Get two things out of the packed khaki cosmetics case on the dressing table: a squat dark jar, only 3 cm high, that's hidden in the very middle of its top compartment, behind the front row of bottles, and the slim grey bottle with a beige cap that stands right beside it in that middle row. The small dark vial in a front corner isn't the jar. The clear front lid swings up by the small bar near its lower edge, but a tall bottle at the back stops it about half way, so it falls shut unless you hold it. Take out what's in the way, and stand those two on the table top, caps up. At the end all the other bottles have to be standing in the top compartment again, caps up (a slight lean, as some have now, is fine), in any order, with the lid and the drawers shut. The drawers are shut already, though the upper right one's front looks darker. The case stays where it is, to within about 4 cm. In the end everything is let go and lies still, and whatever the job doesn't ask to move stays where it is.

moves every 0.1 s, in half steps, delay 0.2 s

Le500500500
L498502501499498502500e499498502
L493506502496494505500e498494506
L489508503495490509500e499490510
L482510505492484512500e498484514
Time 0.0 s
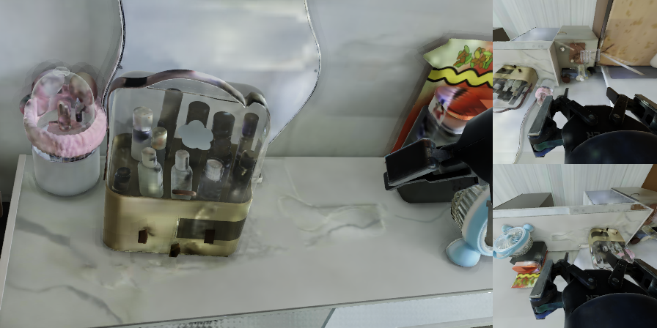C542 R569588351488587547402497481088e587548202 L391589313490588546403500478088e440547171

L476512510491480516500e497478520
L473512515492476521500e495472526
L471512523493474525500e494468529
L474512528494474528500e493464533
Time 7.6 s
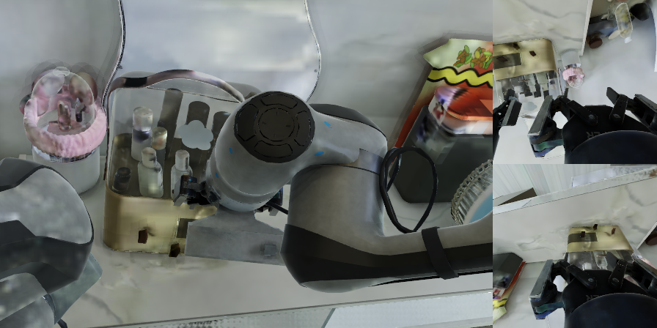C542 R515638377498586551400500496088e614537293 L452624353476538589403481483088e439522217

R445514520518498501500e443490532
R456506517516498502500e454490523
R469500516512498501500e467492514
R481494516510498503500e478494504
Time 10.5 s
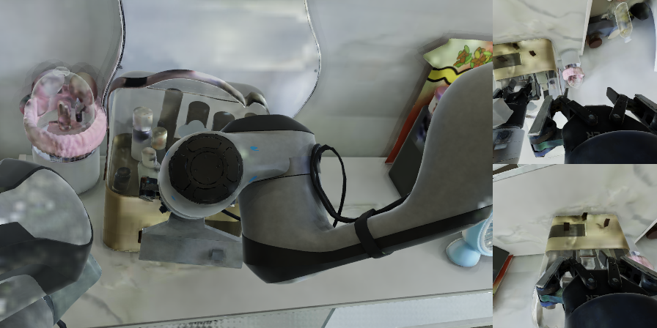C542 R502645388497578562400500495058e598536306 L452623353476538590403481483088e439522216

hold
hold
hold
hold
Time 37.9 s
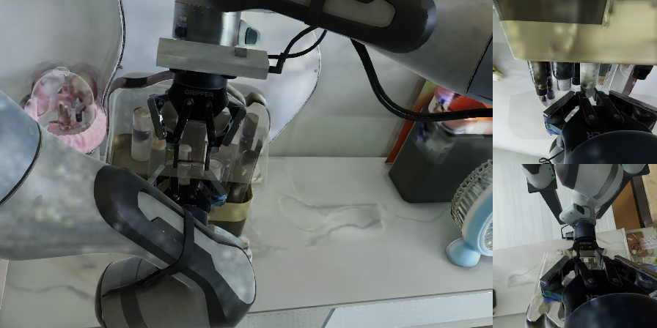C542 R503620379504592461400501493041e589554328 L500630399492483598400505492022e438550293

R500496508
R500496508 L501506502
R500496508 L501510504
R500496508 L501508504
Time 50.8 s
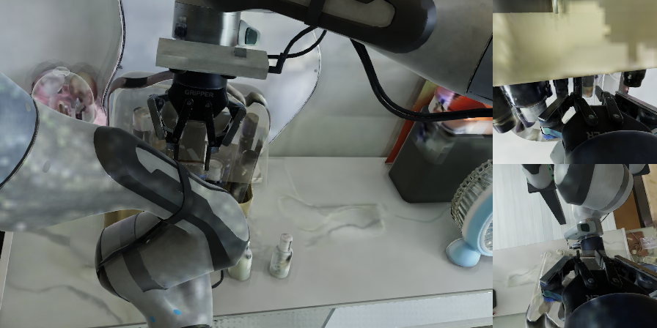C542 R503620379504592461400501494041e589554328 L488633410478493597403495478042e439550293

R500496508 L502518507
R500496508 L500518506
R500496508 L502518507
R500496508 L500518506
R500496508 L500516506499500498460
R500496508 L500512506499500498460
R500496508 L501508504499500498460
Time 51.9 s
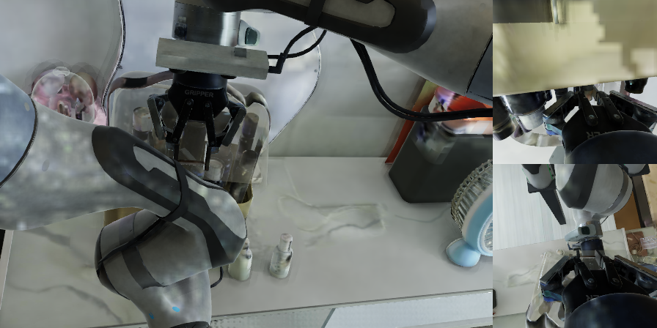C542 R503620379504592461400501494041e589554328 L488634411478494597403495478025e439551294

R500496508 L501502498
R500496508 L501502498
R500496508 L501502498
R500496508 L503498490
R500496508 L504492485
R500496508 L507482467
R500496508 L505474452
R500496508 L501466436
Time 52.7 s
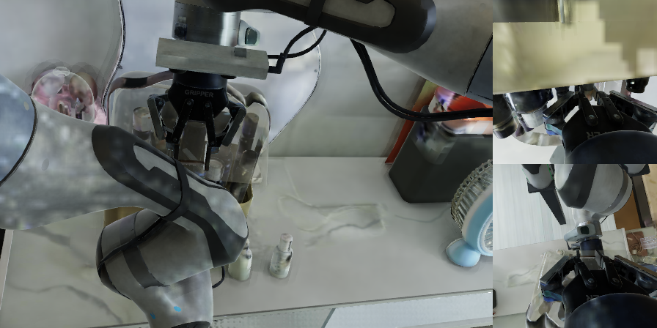C542 R503620379504592461400502494041e589554328 L489634411479495598402496479024e439551294

R500496508 L496458424
R500496508 L487454426
R500496508 L481450433505494504490
R500496508 L473452449505494504490
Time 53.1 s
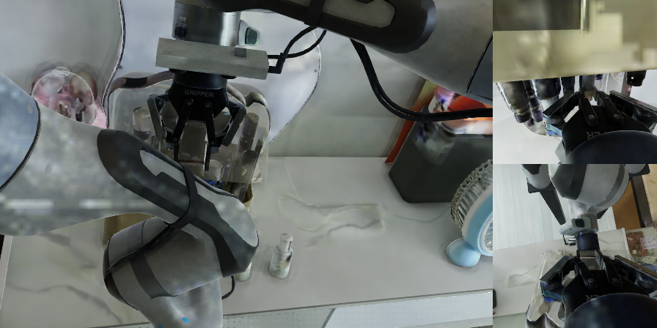C542 R503620379504592461400502494041e589554328 L494634406481497598402496481024e439549293

R500496508 L469458462505494504490
R500496508 L467462470506494502490
R500496508 L468466474506492502490
R500496508 L469466477506492502490
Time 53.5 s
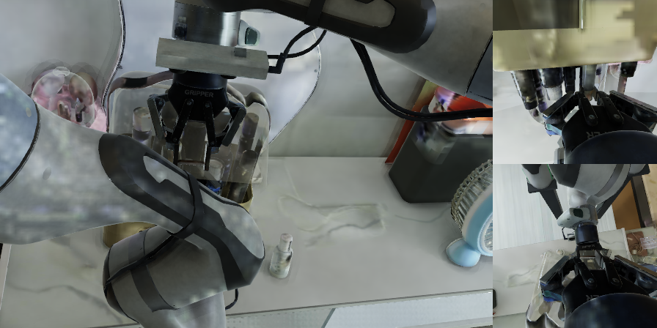C542 R503620379504592461400502494041e589554328 L495632401481497598402496481024e439547290

R500496508 L471466477506492502490
R500496508 L477466479506496502490
R500496508 L486470484
R500496508 L493478490
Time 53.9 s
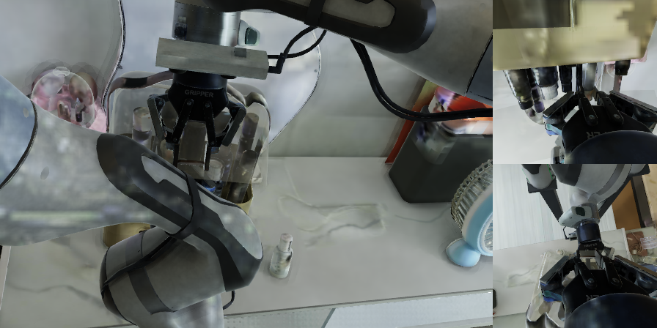C542 R503620379504592461400502494041e589554328 L492631400479497598402495479024e439545289

R500496508 L497488495
R500496508
R500496508 L503506505e495508511
R500496508 L504506507e497510512
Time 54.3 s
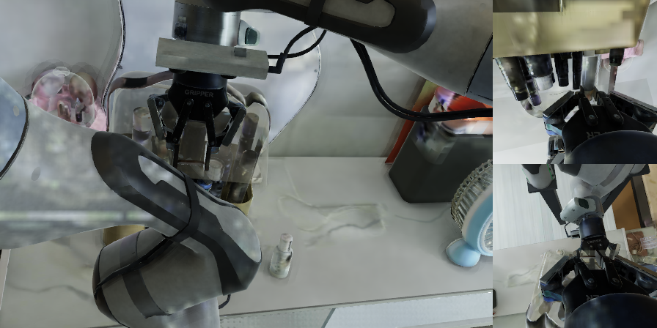C542 R503620379504592461400502494041e589554328 L490627398479495598403494478024e439542286

R500496508 L504506507
R500496508 L504506507
R500496508 L504506507
R500496508 L504506507
R500496508 L504506507
R500496508 L504506507
R498496508 L506506508
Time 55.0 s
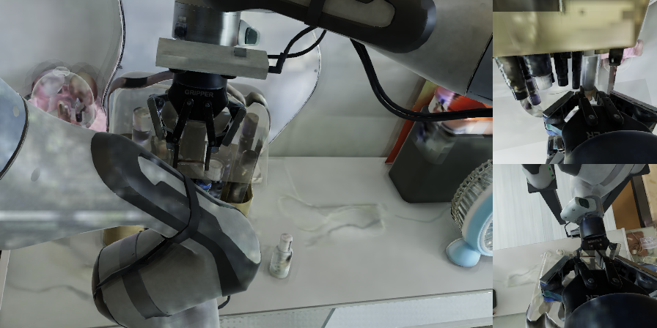C542 R503620379504592461400502494041e589554328 L490627398478495597403495478024e439542286

R500496508 L506504508
R500496508 L507502506
R500496508 L505500505
R500496508 L503500503
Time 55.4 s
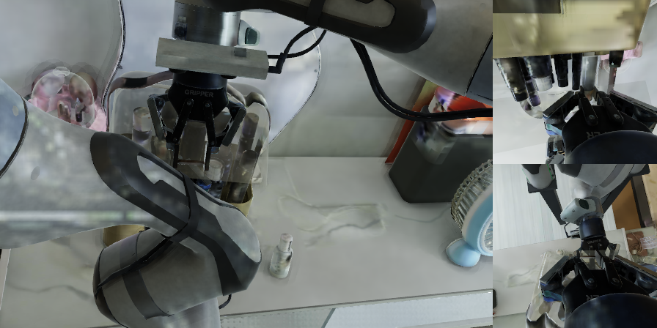C542 R503620379504592461400502494041e589554328 L490628398478495597403496478024e438543287

R500496508
R500496508
R500496508
R500496508 L501498488
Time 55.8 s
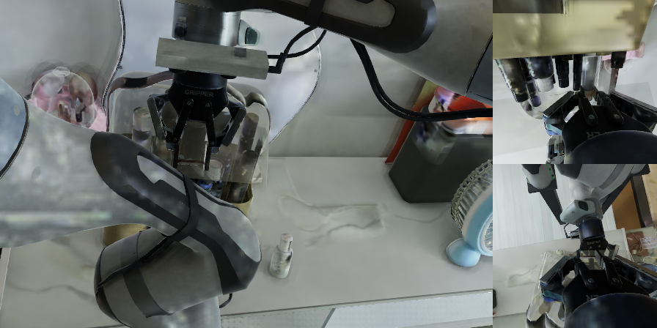C542 R503620379504592461400502494041e589554328 L491628399479495598402496478024e438543287

R498496508 L502496478
R498496508 L505496452
R500496508 L506496425
R500496508 L505502400
R500496508 L501504384
R498496508 L504508381
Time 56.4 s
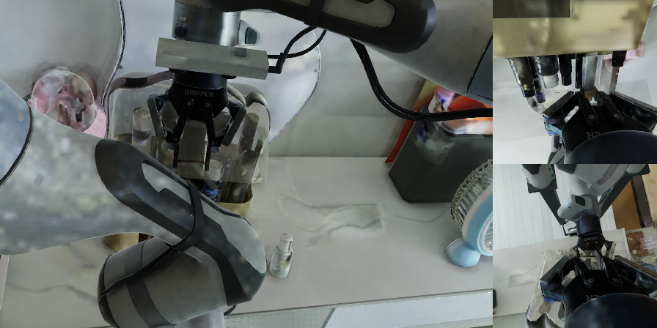C542 R503620379504592461400502494041e589554328 L494628395480494598402496480024e439543287

R498496508 L508514380
R500496508 L523512403
R500496508 L535508425501500498490
R500496508 L565504462501502496490
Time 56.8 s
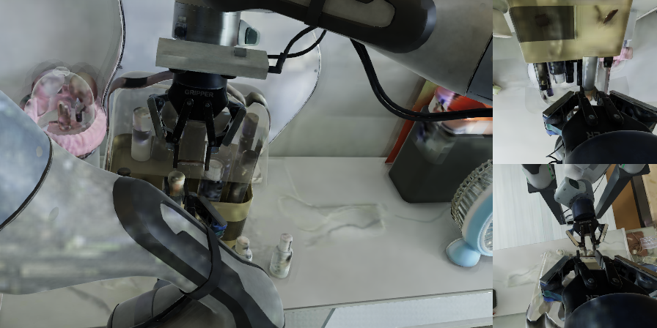C542 R503620379504592461400502494041e589554328 L498632381480495598402494480024e442543285

R498496508 L586508491500504494490
R498496508 L616512516498504493490
R498496508 L640518535497506495490
R500496508 L659522546499508498490
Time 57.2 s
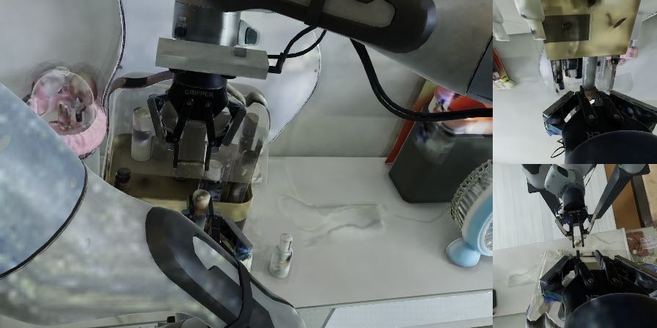C542 R503620379504592461400502494041e589554328 L510631375485494599401496485024e447544285

R500498508 L668528553498510499490
R500496508 L671532556498512501490
R500496508 L673532556498512501490
R498498508 L666530554498512501490
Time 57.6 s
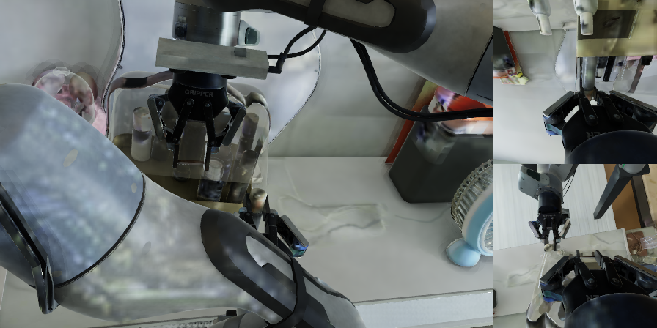C542 R503620379504592461400502494041e589554328 L532631380490494599400499490024e455554290

R500498508 L656528550498512499490
R498496508 L632540541498510499490
R498498508 L609554534498508501490
R498498508 L578582526499506502490
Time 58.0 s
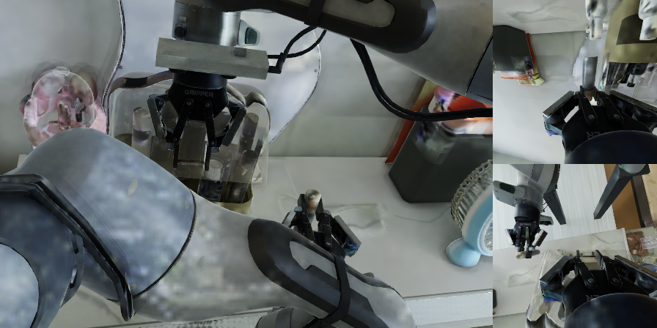C542 R503620379504592461400502494041e589554328 L555635387497494600400500497024e464567294

R498498508 L559606520
R498498508 L540620513
R498498508 L531624509
R498498508 L528602506e545580479
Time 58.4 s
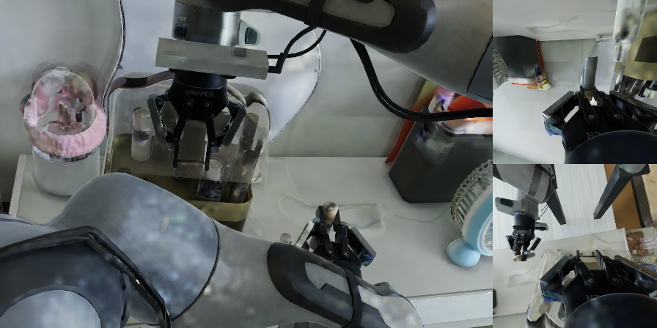C542 R503620379504592461400502494041e589554328 L564647390499495600400500499024e471581295

R498498508 L526576503e542562476
R500498508 L529544502502504494490
R498498508 L529524500502504494490
R498498508 L525512499498504493490
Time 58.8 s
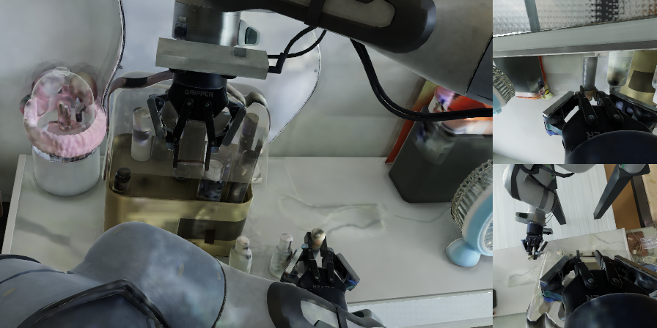C542 R503620379504592461400502494041e589554328 L564664391499495600400497498024e475593294

R498498508 L521512498497504495490
R498498508 L518512497495504495490
R498498508 L518512497495504495490
R498498508 L518512495497504495490
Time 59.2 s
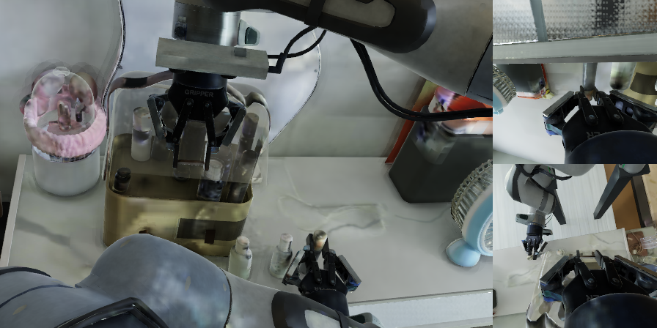C542 R503620379504592461400502494041e589554328 L565665392499493600400497498024e477596293

R498498508 L518512495497504495490
R498498508 L514512494497504495490
R498498508 L510512494
R498498508 L504512495
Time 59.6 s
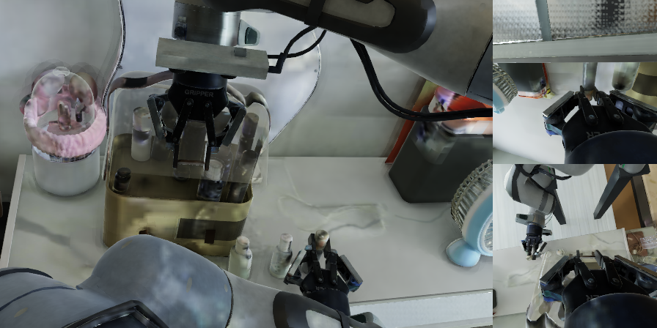C542 R503620379504592461400502494041e589554328 L567665392500493600400498500024e478596292

R498498508 L499512496
R498498508 L497512497
R498498508 L494512498
R498498508 L494512498
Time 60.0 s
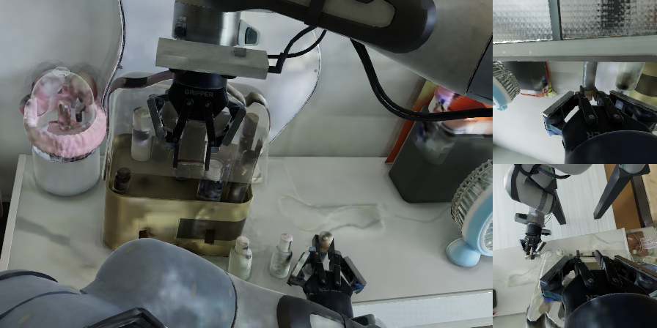C542 R503620379504592461400502494041e589554328 L568665391501493600400500501024e478596292

R498498508 L495512496
R498498508 L495512496
R498498508 L495512496
R498498508 L495512496
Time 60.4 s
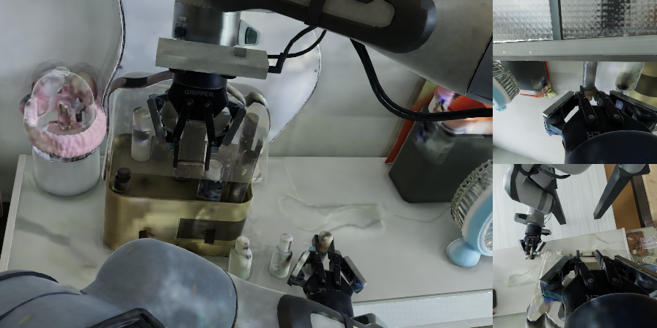C542 R503620379504592461400502494041e589554328 L568665392501493600400500501024e478596292

R498498508 L495512496
R498498508 L495512496496498501528
R498498508 L495512496496498501528
R498498508 L495512496498498501528
R498498508 L496500499501498502519
R498498508 L497482503504498501506
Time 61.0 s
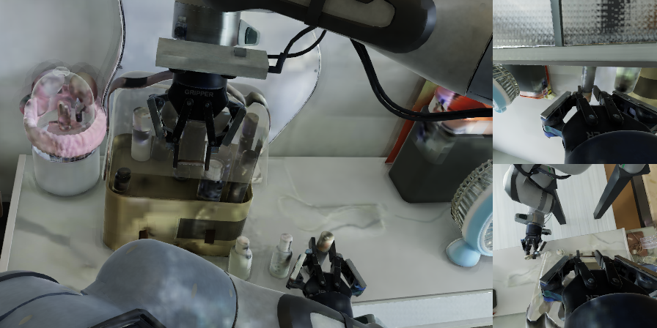C542 R503620379504592461400502494041e589554328 L568667391501496600400500501040e479596292

R498498508 L500472506
R498498508 L500470506
R498498508 L501474502
R498498508 L502482499
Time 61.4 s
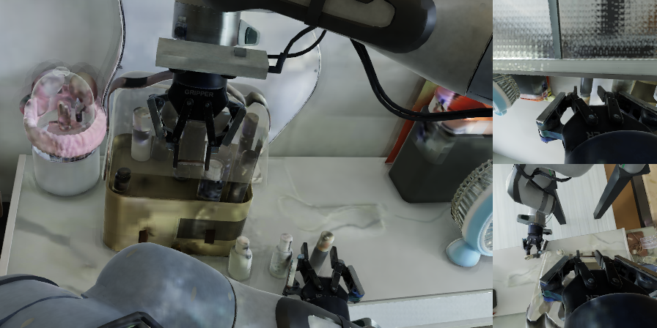C542 R503620379504592461400502494041e589554328 L567669391500497600400500500052e479597292

R498498508 L501488496
R498498508 L501492496
R498498508 L501496498
R498498508 L498490491
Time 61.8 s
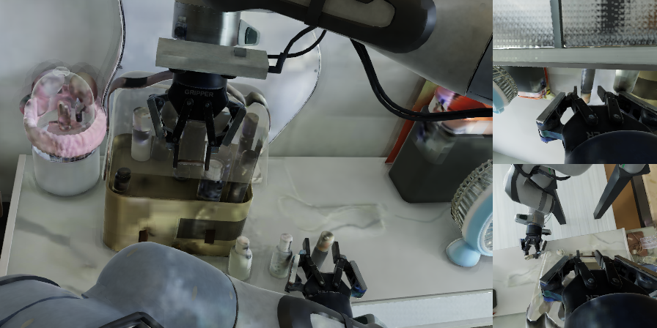C542 R503620379504592461400502494041e589554328 L568667391499495600400501499052e479597291

R498498508 L498482485
R498498508 L497458466
R498498508 L497436449
R498498508 L482416439
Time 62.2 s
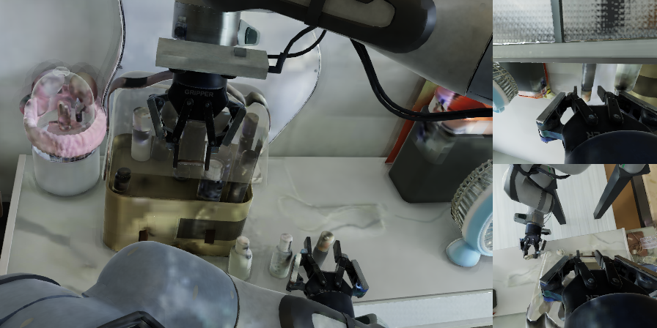C542 R503620379504592461400502494041e589554328 L568665391499494600400500499052e479595291

R498498508 L464406436
R498498508 L428404447493502502500
R498498508 L397404459493504502500
R498498508 L358418465489506503488
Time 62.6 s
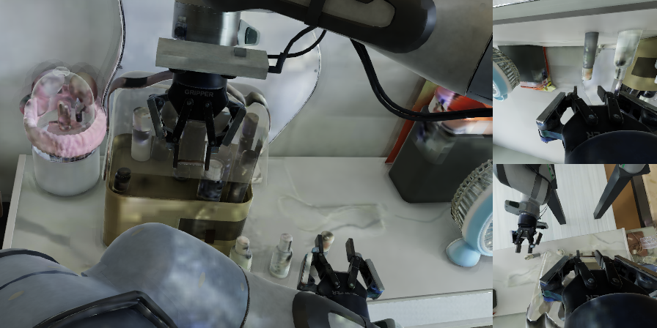C542 R503620379504592461400502494041e589554328 L569653383499492600400501499052e477585291

R498498508 L332432464484510500488e380312475
R498498508 L312454458476514497488e367310455
R498498508 L304470450470518496500
R498498508 L300478444468520495500
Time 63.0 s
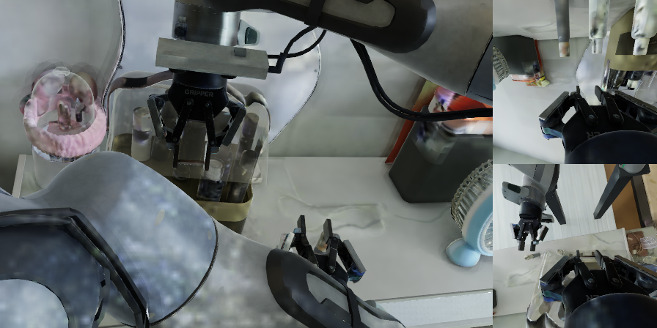C542 R503620379504592461400502494041e589554328 L553640380500496600400499500041e465564290

R498498508 L299482440466520495500
R498498508 L303482439466518495500
R498498508 L309478439468518495500
R498498508 L334474448474518495500
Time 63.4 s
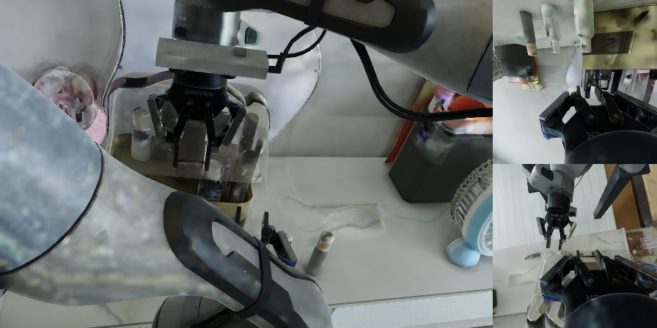C542 R503620379504592461400502494041e589554328 L526638376509512599400501509040e447541281

R498498508 L354476457479518494500
R498498508 L391488482483516495500
R498498508 L420498505485512494500
R498498508 L457514542489510495500
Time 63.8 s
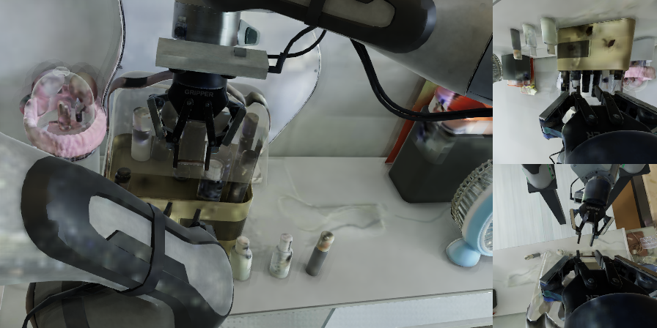C542 R503620379504592461400502494041e589554328 L501636372516525595401503516040e436527264

R498498508 L486530573490508493500
R498498508 L513540595491506493500
R498498508 L534550609492504492500e449566637
R498498508 L537554598491504493500e447568633
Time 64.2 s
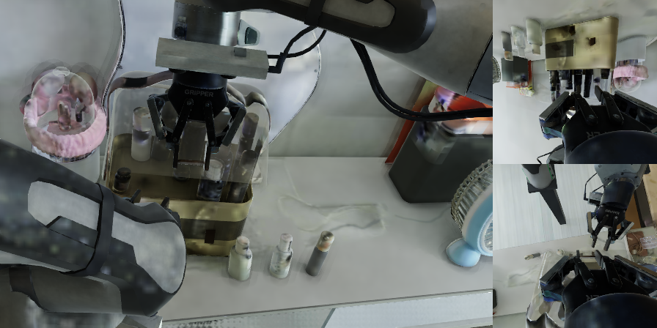C542 R503620379504592461400502494041e589554328 L491635376519528594402503519040e432526261

R498498508 L531554583491504495500
R498498508 L523540560493504494500
R498498508 L521526537495504495500
R498498508 L521512520497506495500
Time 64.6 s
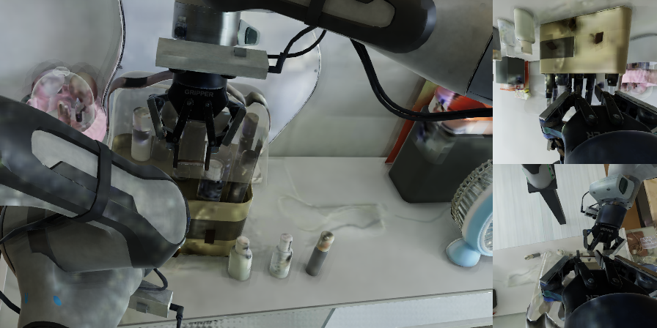C542 R503620379504592461400502494041e589554328 L493640388519530593402504518040e428531274

R498498508 L522502510499506496500
R498498508 L518498509501506498500
R498498508 L516500509501506498500
R498498508 L512502510
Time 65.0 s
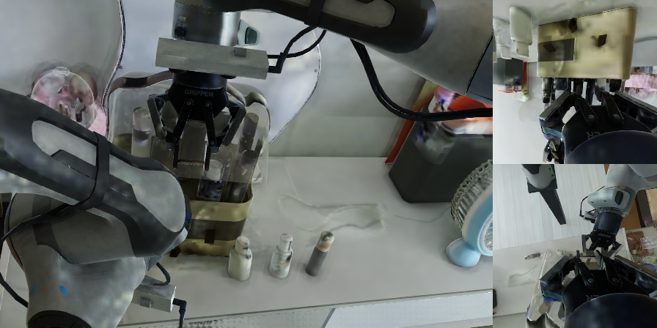C542 R503620379504592461400502494041e589554328 L494642390519531593402506518040e426534278

R498498508 L506506508
R498498508 L503510505
R498498508 L501510502
R498498508 L502506501
